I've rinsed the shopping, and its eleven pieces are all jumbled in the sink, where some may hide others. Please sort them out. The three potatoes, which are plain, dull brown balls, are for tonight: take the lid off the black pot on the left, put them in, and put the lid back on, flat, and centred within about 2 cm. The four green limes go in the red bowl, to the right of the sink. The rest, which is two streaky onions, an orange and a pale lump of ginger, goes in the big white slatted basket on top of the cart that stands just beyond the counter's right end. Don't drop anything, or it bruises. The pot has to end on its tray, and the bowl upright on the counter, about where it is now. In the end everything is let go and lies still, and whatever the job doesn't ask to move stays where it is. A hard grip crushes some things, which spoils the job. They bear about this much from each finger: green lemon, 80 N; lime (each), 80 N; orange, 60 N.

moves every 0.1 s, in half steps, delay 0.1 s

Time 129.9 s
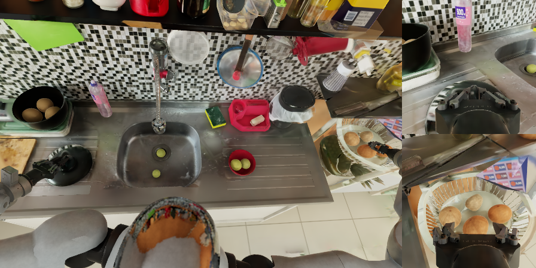C560 R719704364531573561590498457080e636633253 L384736352534553578591501459017e371625235

L500466500
L502456502
L498442504502498500490
L494432506
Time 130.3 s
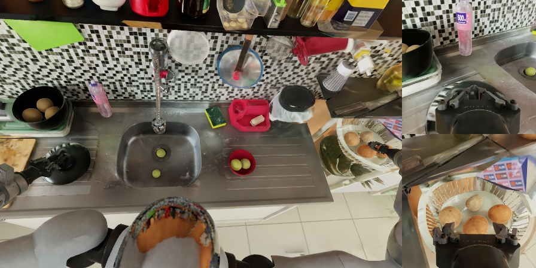C560 R719704364531573561590498457080e636633253 L383730352534553578591501459017e374622232

L489420513502496500490
L483412519500494500490e535456484
L476402531500492502490e532456492
L468400540502490502490
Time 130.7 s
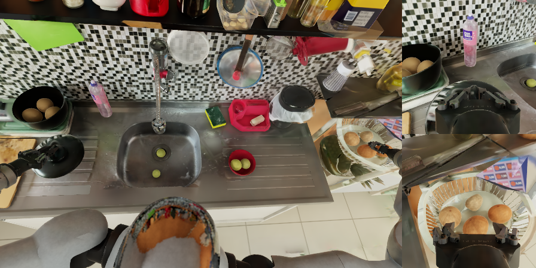C560 R719704364531573561590498457080e636633253 L380713355531553579593500463017e379616228

L459408560502490502490
L446422575500488502490
L442438587502488502490
L443450589502488502490
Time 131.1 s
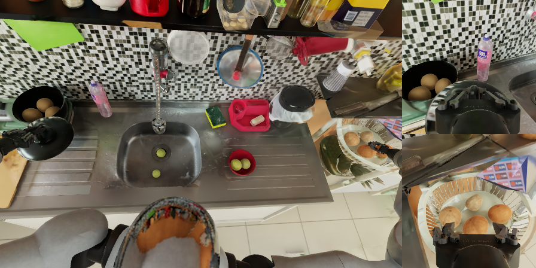C560 R719704364531573561590498457080e636633253 L372697367524553581596500471017e380612231

L445464589502488502490e473502561
L445470589502488502490e473504565
L448482583500490502490
L452484581502490502490
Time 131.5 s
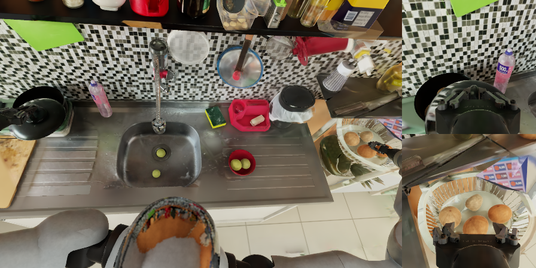C560 R719704364531573561590498457080e636633253 L361691385518553583598501479017e375613242

L454490576502490500490
L458496570502490500490
L461502564502492502490
L467506560502492502490
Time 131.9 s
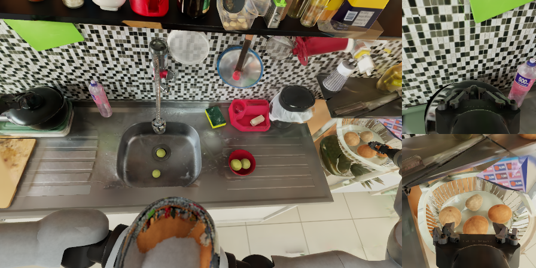C560 R719704364531573561590498457080e636633253 L354691399512553584599501485017e369618253

L473514551502494500490
L478520543502496500490
L485528523
L492532508
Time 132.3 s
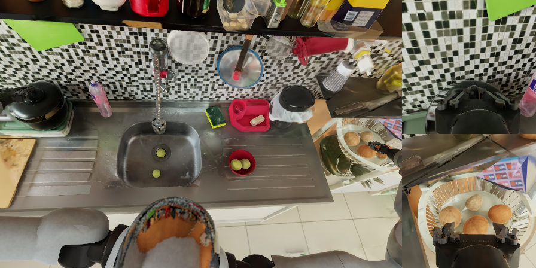C560 R719704364531573561590498457080e636633253 L349695409510553585599501488017e366623261

L494530500
L498528500e501498512
L496520500e501496510
L498518500
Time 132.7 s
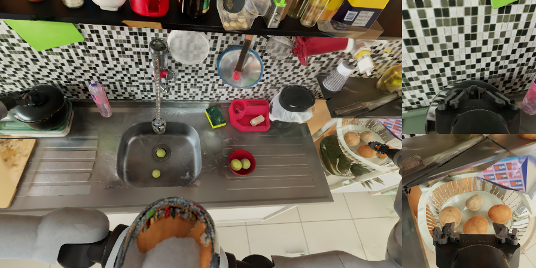C560 R719704364531573561590498457080e636633253 L349701409509552585599501488017e365625264

L498508502
hold
hold
hold
R500500500500500500479 L498500500500500500525
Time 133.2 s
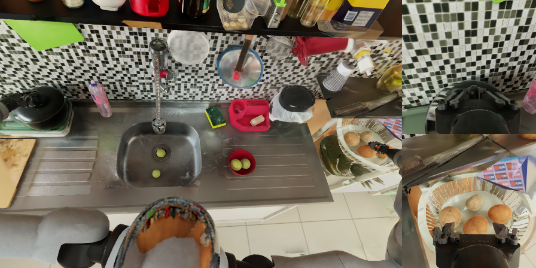C560 R719704364531573561590498457080e636633253 L349703409509552585599501488017e365625264

R500500500500500500479 L498500500500500500525
R500500500500500500485 L500500500500500500521
L502500500500500500507
hold
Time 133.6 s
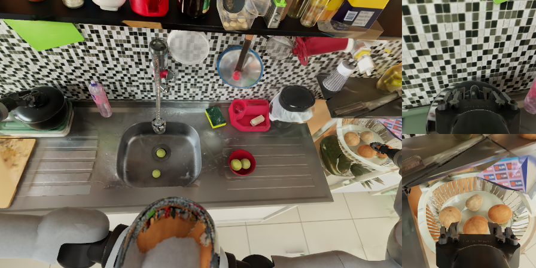C560 R719704364531573561590498457060e636633253 L348703409509552585599501489039e365625264

hold
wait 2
R486500507498496500500 L500494494
R475500511498492500500 L497486488
R449500517498486502500 L495472478
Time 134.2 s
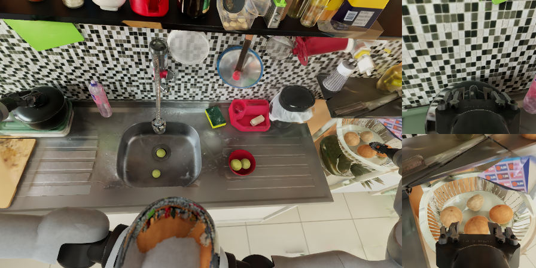C560 R718704365530573562591498459060e636633252 L349702409509552585599501489040e366624263

R431504520496484502500 L494462470
R405504525494478504500 L498454460
R387508528492472504500 L500450452
R375508528494468502500 L505456450
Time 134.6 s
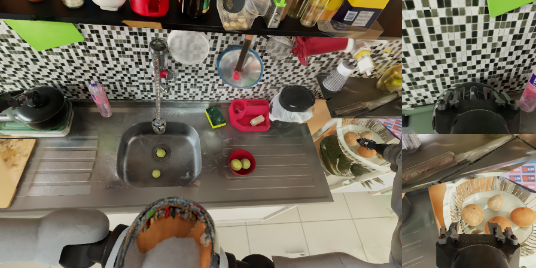C560 R702704370520575563596498472060e635630251 L348694402509552585599502489040e369619258

R367510529494468502500 L510466451
R367516525494470504500e488472503 L514480463
R365520521494468502500e488472509 L511486473
R369526515492468502500 L507494486
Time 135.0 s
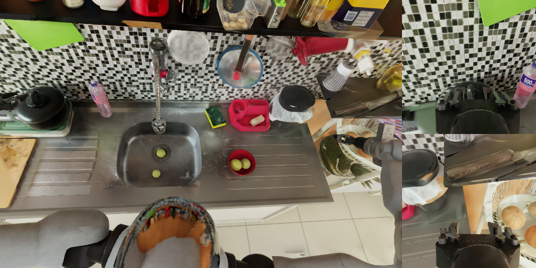C560 R675706376504578563600500494060e634626250 L349687394509552585599502489040e372614250

R368530513494470502500 L502498494
R370532511494470502500
R366532511494470502500
R366528511496470502500
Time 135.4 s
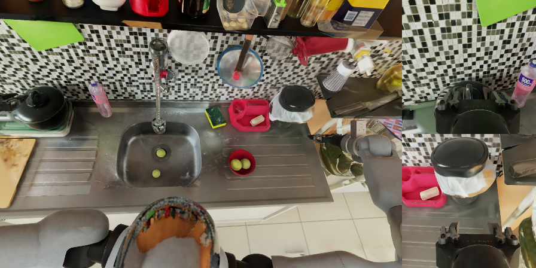C560 R649712378490580559599501515060e632622253 L350687393509552585599502489040e373613249

R362528511498470502500
R362528509498470502500
R362530507498470502500
R364528507498470500500
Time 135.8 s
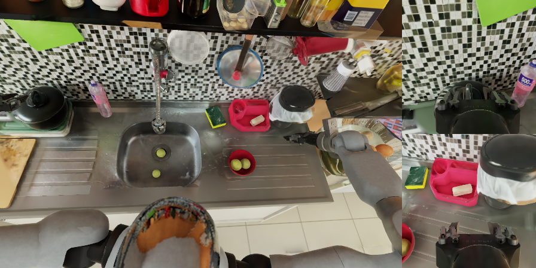C560 R622718380477581554594503535060e630621258 L350687393509552585599501489040e373613249

R364530507498470500500
R362528507498470502500e492512540
R364528503500470502500e494518542
R364528503500472502500
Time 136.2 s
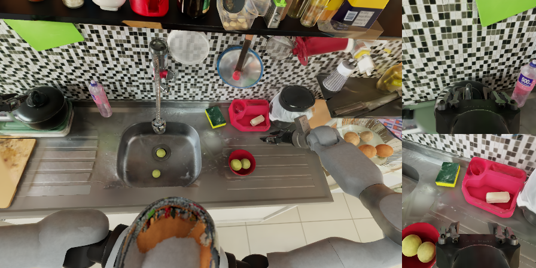C560 R596724380467582547584504554060e627621266 L350687393509552585599501489040e373613249

R360528501500470500500
R362528501500470500500
R364528499502472502500e487528555
R366530497502472502500e489538553
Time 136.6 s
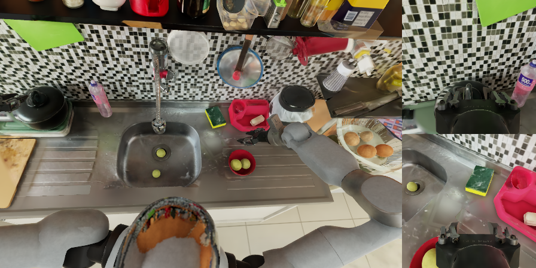C560 R569730380458582539572504570060e623622278 L350687393509552585599501489040e373613248

R363530493500472502500
R361530493502472502500
R364532495504472502500e469538564
R367538491502474502500e471548562
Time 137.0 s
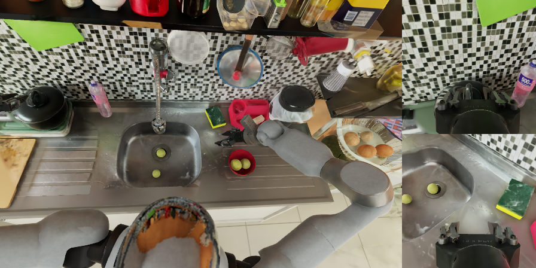C560 R543737379451581531557503582060e617628290 L350687393509552585599501489040e373613248

R367538489502476502500
R371542489504476502500
R371546489504474502500e451556563
R379552486502476502500e453568559
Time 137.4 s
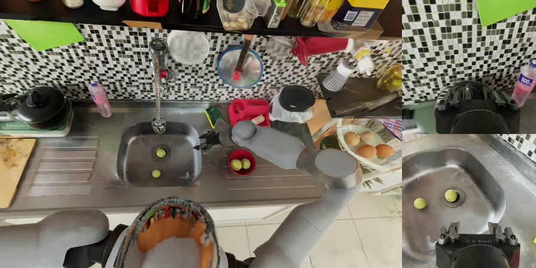C560 R517746376445580523541501591060e609636303 L350687393509552585599501489040e373613248

R383550486502480504500
R403544487504484502500
R417536490502486502500
R442524495502490502500e477548519
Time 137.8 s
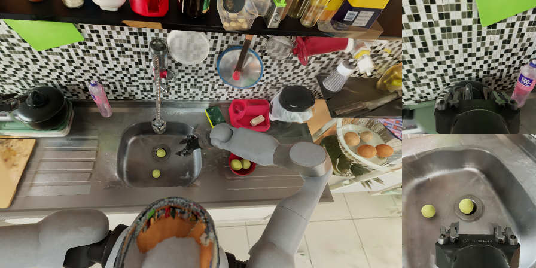C560 R496756373442580517528500596060e599647313 L350687393509552585599501489040e373613248

R458516498502494502500e493548510
R478506499
R492498504
R496494504
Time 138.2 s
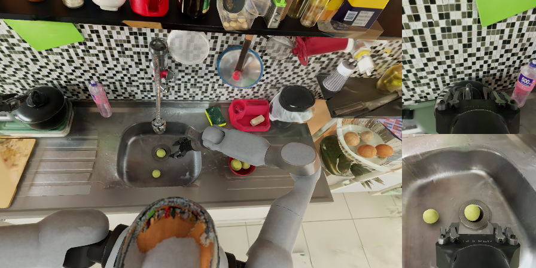C560 R490760371441579515524499597060e596653315 L350687393509552585599501489040e373613248

R498496504
R498496504
R496496502
R498496502
hold
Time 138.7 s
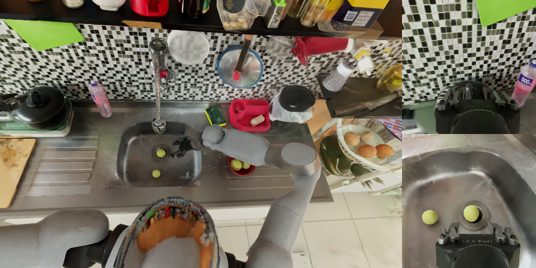C560 R489759372441579515524499597060e596653315 L350687393509552585599501489040e373613248

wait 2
R496508500502500504500
R490516501503500510500
R478536501503500516500
R470552506505500520500
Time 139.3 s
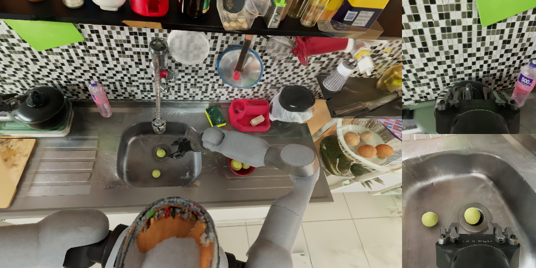C560 R487761372437576516523499597060e596657315 L350687393509552585599501489040e373613248

R464558506503500514500e492586498
R460554506e480578503
R456536510
R462530510
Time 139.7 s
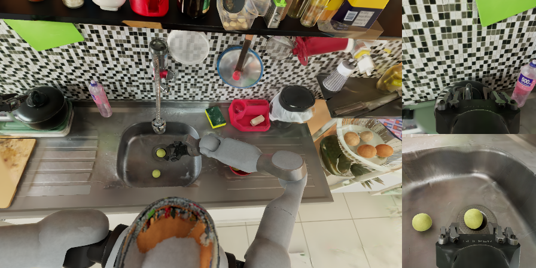C560 R480772373431571517523499597060e594671315 L350687393509552585599501489040e373613248

R476524509
R482516507e490532499
R490508505e500524496
R496502502
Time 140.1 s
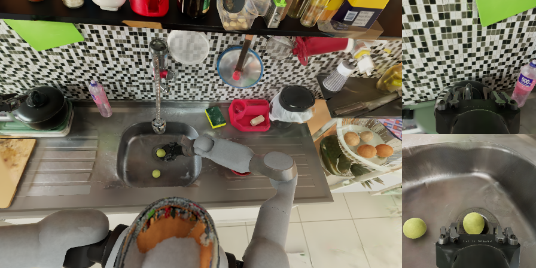C560 R475776375431571517523498597060e590676317 L350687393509552585599501489040e373613248

R500500502
hold
hold
R500498500500502502460
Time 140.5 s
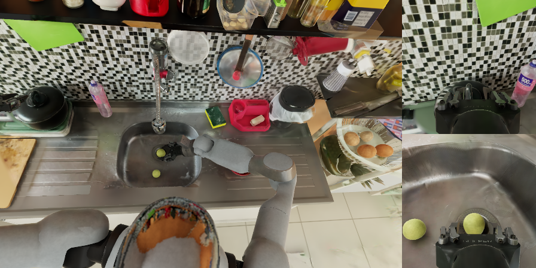C560 R475776375431570517523499597060e590677316 L350687393509552585599501489040e373613248

R500498500500502502460
R500500500500500500460
R500500500500500500462
R500500500500500500462
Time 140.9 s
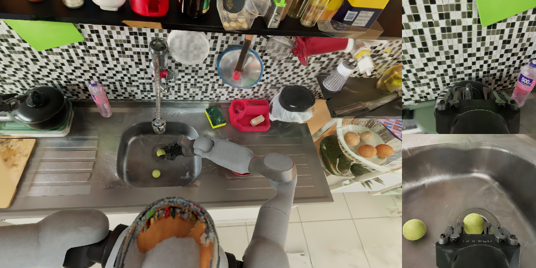C560 R475776375431570518524499597038e590678316 L350687393509552585599501489040e373613248

R500500500500500500462
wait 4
R502490500
R506482500
R510464499
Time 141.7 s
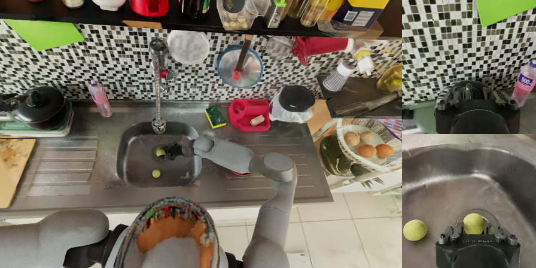C560 R475775374431570518524499597038e591677316 L350687393509552585599501489040e373613248

R512452499e529490486
R520438499500502500490e543488480
R530430496498506502490
R554426495496516500490
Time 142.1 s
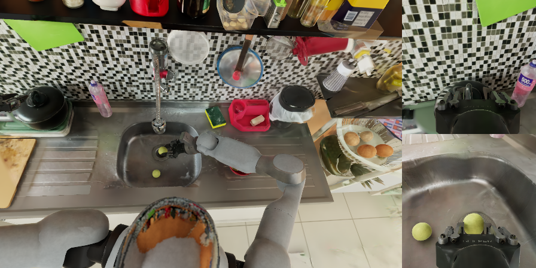C560 R479766374431571518525500597038e597674313 L350687393509552585599501489040e373613248

R572424496496524500490
R590426493494530498490
R602428489490534499490
R610428488490538499490
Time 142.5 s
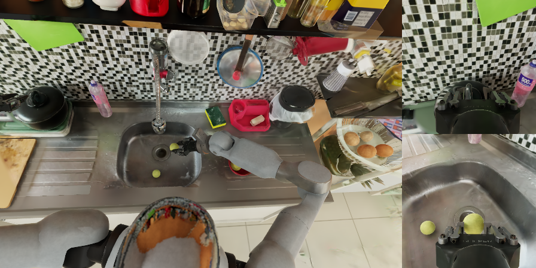C560 R495752373437573527543505590038e612667303 L350687393509552585599501489040e373613248

R614434488492540498490
R613438484492540498490
R617442482492542498490
R615444482492542498490
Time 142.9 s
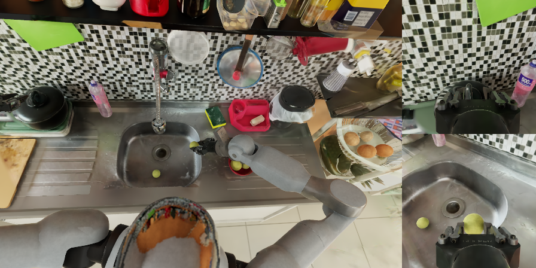C560 R519740371448576539569510572038e627661286 L350687393509552585599501489040e373613248

R615448482492542498490e544464416
R611454482494540496490e534462420
R611466480494538496490
R603480475492534498490
